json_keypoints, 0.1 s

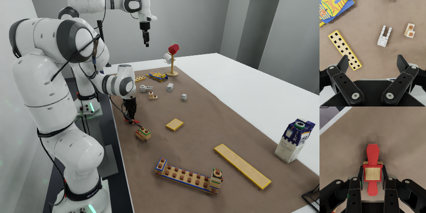R 257 -48 20, -1 -1 -100, 57 82 -1, 31. L 487 397 354, 3 1 -100, -11 -99 -1, 88. Camera 146 -903 647, 28 80 -53, 95 -33 0
{"right": {"points": [257.7, -46.3, 140.2, 242.4, -68.6, 20.5, 271.6, -26.9, 19.8]}, "left": {"points": [483.1, 396.3, 473.9, 481.0, 344.0, 353.3, 493.2, 450.8, 354.7]}}

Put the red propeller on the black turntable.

{"right": {"points": [267.3, -72.9, 218.5, 260.2, -81.2, 98.6, 273.0, -65.6, 98.4]}}
